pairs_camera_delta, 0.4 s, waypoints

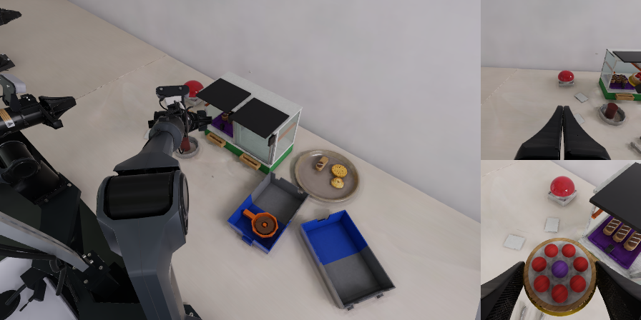R -162 -113 765, -9 -17 98, 99 -8 8, 80. L -459 -157 710, 60 -46 66, 79 49 -38, 0. Camera 698, 0 -63 -78

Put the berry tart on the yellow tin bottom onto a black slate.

R: position x=+33 y=-40 z=-50 rotation rx=-0.5 ry=+2.4 rz=+2.5 grip=-5 | L: position x=+0 y=+0 z=+0
